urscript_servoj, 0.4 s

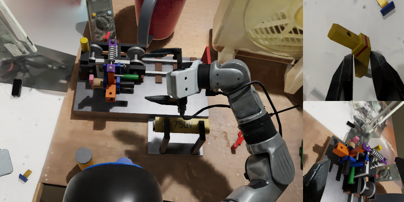R joints -63 -62 28 7 36 -6 66, 325 -57 193, 21 90 -37, 75 10 66, 82. L joints 73 80 85 -41 -22 31 -67, 172 282 64, 34 -8 -94, -91 -29 -30, 18. Camera -3 -2 716, 46 -10 -88, -5 -99 9
servoj([-1.1003, -1.0813, 0.4800, 0.1150, 0.6322, -0.1134, 1.1547]) # right
rq_move(2) # right
servoj([1.2776, 1.3921, 1.4775, -0.7157, -0.3860, 0.5435, -1.1670]) # left
rq_move(200) # left

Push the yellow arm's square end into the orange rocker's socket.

rq_move(1) # right
servoj([1.0883, 1.2956, 1.4149, -0.6846, -0.7973, 0.6950, -0.9739]) # left
rq_move(255) # left
